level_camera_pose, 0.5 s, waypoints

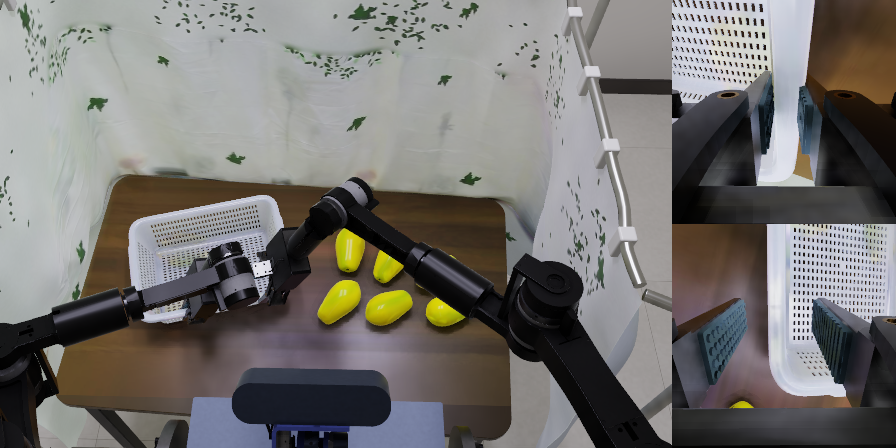R -153 1285 657, -39 92 10, -24 -20 95, 45. L -314 1345 629, -36 92 12, 23 21 -95, 13. Camera 1434, 0 85 53, 100 0 0
R462821414461592510476480595045 L422836407464592512523521405013

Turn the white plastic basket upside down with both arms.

R463836418460591510477479595044 L421836407464592511523521405000
